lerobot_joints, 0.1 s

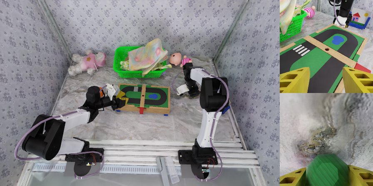R joints 3 120 86 -51 21 -103, 411 -346 23, 10 -37 -92, 97 24 1, 42. L joints -19 74 23 32 43 4, 287 93 147, 46 -85 -25, -85 -50 16, 40. Camera -171 -8 869, 56 2 -83, 3 -100 -1
{"right_j1.pos": 3.1, "right_j2.pos": 120.5, "right_j3.pos": 85.8, "right_j4.pos": -50.7, "right_j5.pos": 21.2, "right_j6.pos": -102.6, "right_grip.pos": 45, "left_j1.pos": -19.3, "left_j2.pos": 74.5, "left_j3.pos": 23.3, "left_j4.pos": 31.6, "left_j5.pos": 43.1, "left_j6.pos": 4.3, "left_grip.pos": 43}

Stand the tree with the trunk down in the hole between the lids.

{"right_j1.pos": 3.1, "right_j2.pos": 119.7, "right_j3.pos": 86.7, "right_j4.pos": -52.4, "right_j5.pos": 21.2, "right_j6.pos": -102.6, "right_grip.pos": 0, "left_j1.pos": -19.3, "left_j2.pos": 74.5, "left_j3.pos": 23.3, "left_j4.pos": 31.6, "left_j5.pos": 43.1, "left_j6.pos": 4.3, "left_grip.pos": 43}
